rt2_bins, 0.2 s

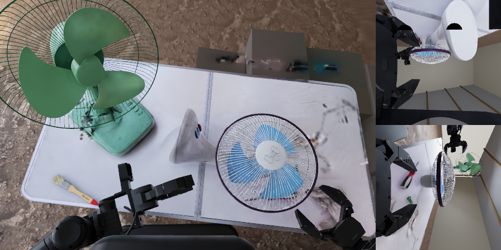R 234 -408 74, 77 61 -19, 63 -77 8, 108. L 253 -63 200, 32 -95 2, -4 1 100, 108. Camera 140 -13 864, 38 -3 -92, 0 -100 3

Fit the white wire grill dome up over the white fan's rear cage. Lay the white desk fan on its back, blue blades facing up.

0 119 113 151 129 127 127 0 128 128 128 128 128 128 0
